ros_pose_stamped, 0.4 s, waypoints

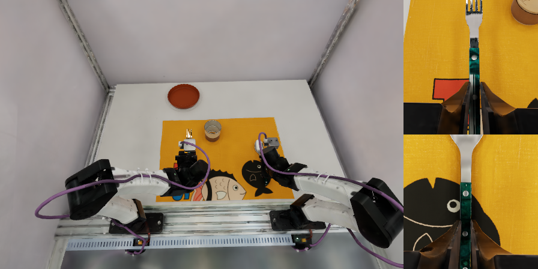R 214 -217 25, 66 1 -75, 3 -100 1, 12. L 232 107 88, 91 1 -42, 0 -100 -1, 12. Camera -190 50 916, 55 0 -83, -2 -100 -1
right_pose: {position: {x: 0.2141, y: -0.2174, z: 0.0248}, orientation: {x: -0.936, y: -0.016, z: -0.352, w: 0.002}}
right_gripper: {position: 0.0124}
left_pose: {position: {x: 0.2321, y: 0.1068, z: 0.0884}, orientation: {x: -0.843, y: 0.000, z: -0.538, w: 0.003}}
left_gripper: {position: 0.0125}

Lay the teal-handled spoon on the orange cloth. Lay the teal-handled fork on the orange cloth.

right_pose: {position: {x: 0.2141, y: -0.2174, z: 0.0248}, orientation: {x: -0.935, y: -0.015, z: -0.354, w: 0.001}}
right_gripper: {position: 0.0000}
left_pose: {position: {x: 0.2125, y: 0.1272, z: 0.0534}, orientation: {x: -0.841, y: -0.009, z: -0.540, w: 0.014}}
left_gripper: {position: 0.0000}
